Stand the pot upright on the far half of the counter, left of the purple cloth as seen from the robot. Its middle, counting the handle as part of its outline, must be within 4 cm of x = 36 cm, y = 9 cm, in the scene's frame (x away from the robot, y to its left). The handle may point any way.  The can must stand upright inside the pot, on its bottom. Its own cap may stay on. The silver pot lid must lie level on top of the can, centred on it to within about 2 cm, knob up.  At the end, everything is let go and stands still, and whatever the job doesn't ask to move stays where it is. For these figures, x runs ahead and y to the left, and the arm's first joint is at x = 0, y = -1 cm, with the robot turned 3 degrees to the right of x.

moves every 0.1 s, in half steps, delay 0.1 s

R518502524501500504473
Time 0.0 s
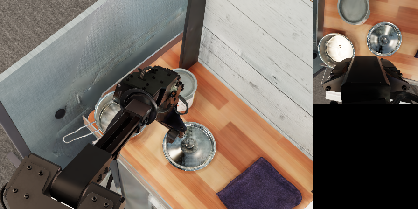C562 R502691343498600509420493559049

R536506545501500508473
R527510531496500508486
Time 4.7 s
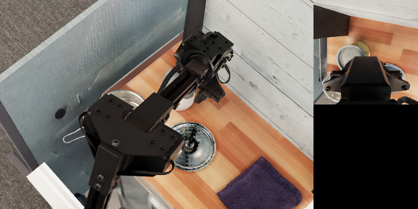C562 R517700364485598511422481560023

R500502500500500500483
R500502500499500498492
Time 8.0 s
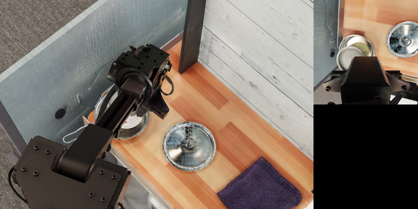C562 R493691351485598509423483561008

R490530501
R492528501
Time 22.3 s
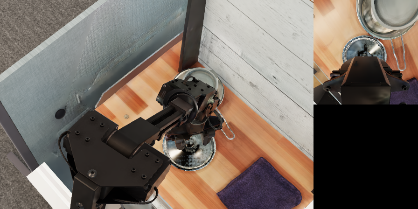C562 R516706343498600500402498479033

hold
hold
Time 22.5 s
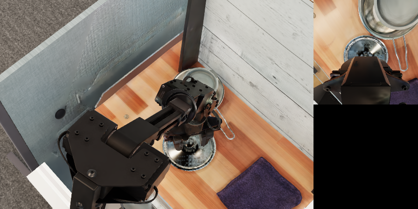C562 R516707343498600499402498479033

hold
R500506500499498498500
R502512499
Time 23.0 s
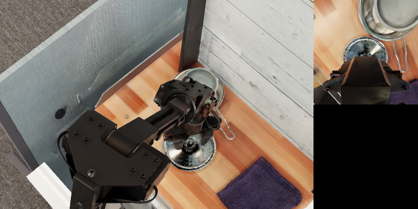C562 R516707343499600501402499479033

R499514498
R499518496
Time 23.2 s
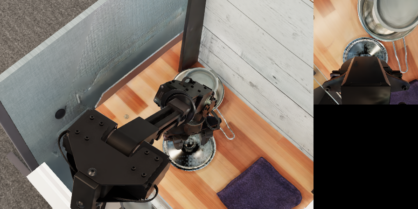C562 R516707344499600501402500479033

R499520496
R499514496
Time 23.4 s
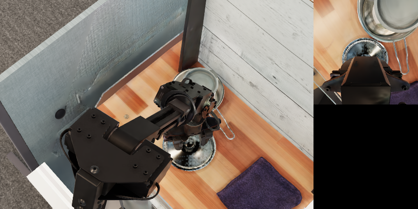C562 R516709344500600501402500479033

R501508497
R501506497
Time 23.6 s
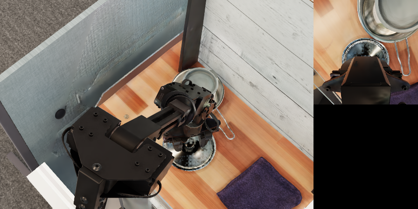C562 R516709344499600501402499479033

R501506497
R499504498
R501504497
hold
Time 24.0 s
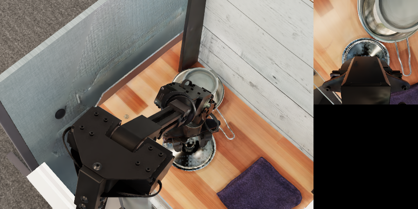C562 R516710343499600500402499479033

hold
hold
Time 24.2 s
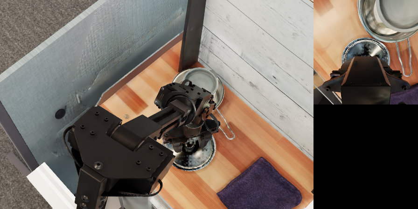C562 R516710343499600500402499479033

hold
R500500500500500500476
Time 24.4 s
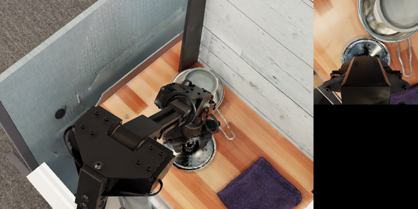C562 R516710343499600500402499478033

R500500500500500500476
R500500500500500500487
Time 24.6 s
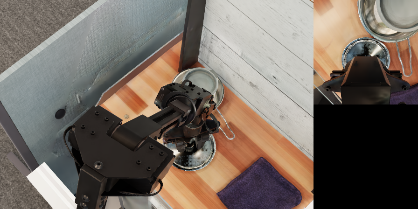C562 R516710343499600500402499478019

R500500500500500500493
R500498500500500500493
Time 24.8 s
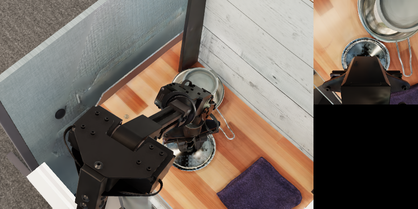C562 R516710343499600500402499478016

R500500500500500500493
R503478497
R503458491500502500490
R504440492
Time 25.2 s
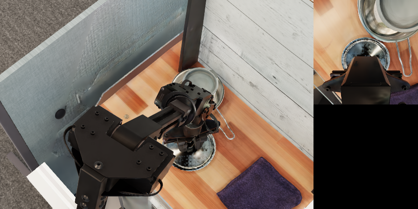C562 R516709343499600500402500478016

R505420496501500497490
R501422497
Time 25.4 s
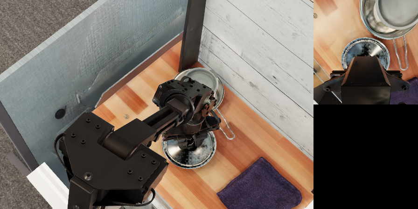C562 R515704342499600500402499478016

R501422502
R502450499
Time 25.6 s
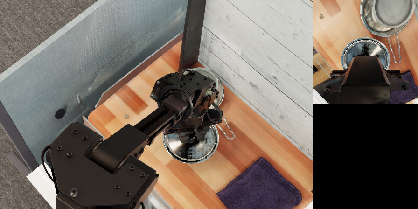C562 R516697342500600501402500478016

R501478497
R499490496
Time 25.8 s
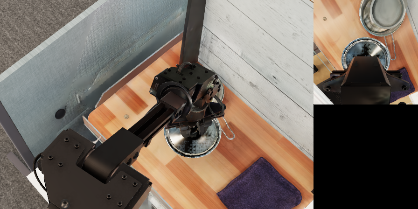C562 R516694343501600502402501479016

R499492496
R498494494
R498494494
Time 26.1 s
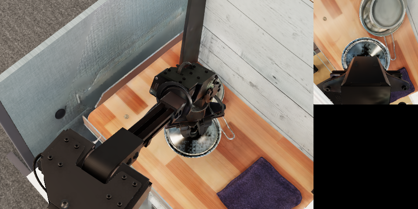C562 R516694343501600502402501479016

R499494496
R500494500
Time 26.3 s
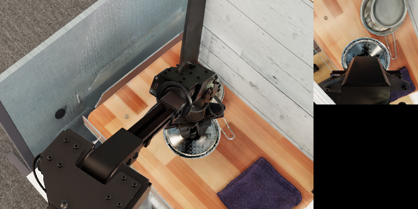C562 R516693343500600501402500479016

hold
hold
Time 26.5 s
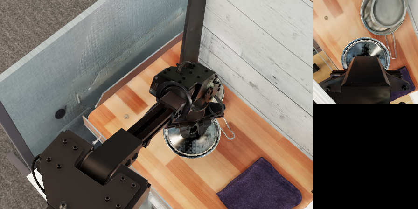C562 R516693343500600501402500479016

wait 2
R501502529499510503490
R504504558497518503490
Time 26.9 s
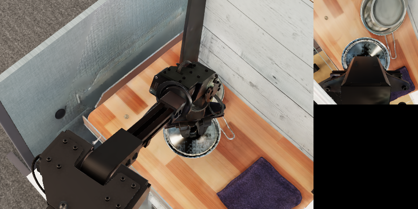C562 R516692343500600501402501480016

R502506546499512503490
R496512547497510503490
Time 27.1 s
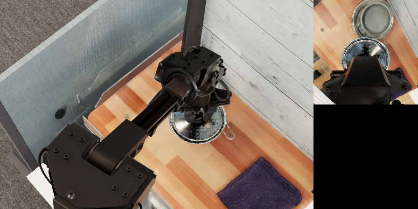C562 R518691349501600502401501487016

R502506560499516503490
R504506564499514503490
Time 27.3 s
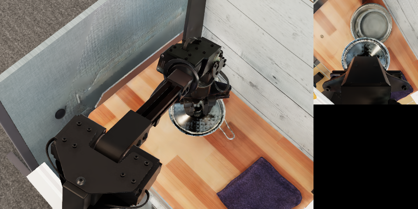C562 R519690353501600502400501492016

R499508551497510503490
R498518539499508503490
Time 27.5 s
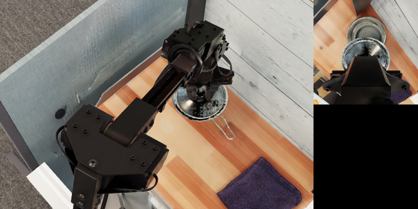C562 R520690359500600501400500497016

R497524528499506503490
R497524522499504503490
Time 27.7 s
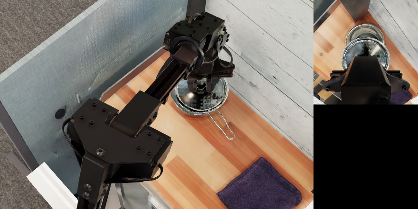C562 R520691362500600501400500499016

R498520520499506503490
R497516518
